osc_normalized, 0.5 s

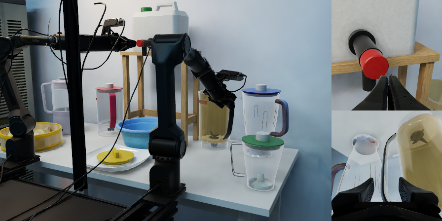R 425 -333 198, 67 -24 -70, 39 92 6, 44. L 311 17 435, 94 -34 0, -34 -94 0, 0. Camera -817 -725 421, 87 46 -18, 47 -88 -1

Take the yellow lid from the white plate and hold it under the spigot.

[-0.245, 0.348, -0.120, 0.184, 0.064, 0.270, 0.12, 0.000, 0.000, 0.000, 0.000, 0.000, 0.000, 1.00]
